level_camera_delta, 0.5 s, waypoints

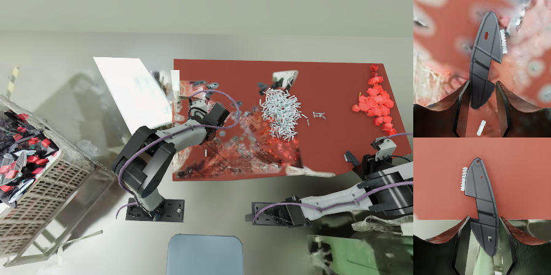R 589 835 202, -17 78 61, 97 2 25, 36. L -33 834 343, -19 84 51, 95 3 31, 33. Camera 854, -1 93 37, 100 1 0

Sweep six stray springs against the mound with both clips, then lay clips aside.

R443492493494536497464 L568502535501498497467
